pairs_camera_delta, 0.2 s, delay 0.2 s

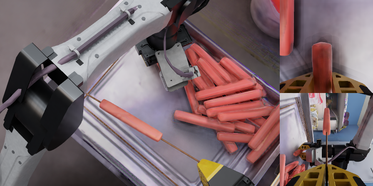R 106 122 609, -69 -70 19, 0 -27 -96, 1. L 40 -77 783, 0 32 95, -91 39 -14, 17. Camera 1001, 0 -26 -97

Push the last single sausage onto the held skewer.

R: grip=-1 | L: position x=+13 y=+26 z=-9 rotation rx=-3.0 ry=+2.8 rz=+1.9 grip=-3
